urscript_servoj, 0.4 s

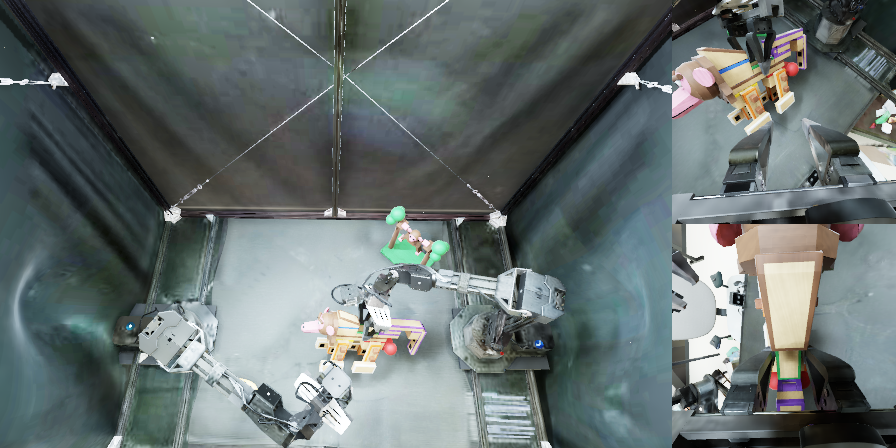R joints -20 -1 25 46 61 -43, -13 -82 153, -53 37 -76, 84 15 -51, 31. L joints -33 21 -17 44 78 -89, -150 -22 221, 48 -51 -71, -68 -73 7, 37. Camera -223 8 1241, 45 -1 -89, 1 -100 2
servoj([-0.3405, -0.0182, 0.4430, 0.7959, 1.0622, -0.7477]) # right
rq_move(127) # right
servoj([-0.5741, 0.3674, -0.3027, 0.7637, 1.3621, -1.5470]) # left
rq_move(101) # left

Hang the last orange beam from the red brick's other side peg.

servoj([-0.3483, 0.0346, 0.2722, 0.4639, 1.1839, -0.9374]) # right
rq_move(255) # right
servoj([-0.5779, 0.3733, -0.3067, 0.7618, 1.3657, -1.5428]) # left
rq_move(103) # left
